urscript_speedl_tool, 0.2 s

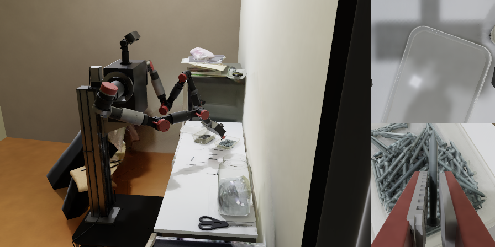R 234 784 1902, 58 72 39, 55 1 -84, 6. L 111 720 2188, 33 94 -2, -9 0 -100, 70. Camera 859, 0 34 94, 100 0 0

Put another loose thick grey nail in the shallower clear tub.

speedl(in_tool([0.007, -0.002, -0.001, 0.02, 0.01, 0.00]), a=5) # right
rq_move(255) # right
speedl(in_tool([0.000, 0.000, 0.000, 0.00, 0.00, 0.00]), a=5) # left
rq_move(0) # left
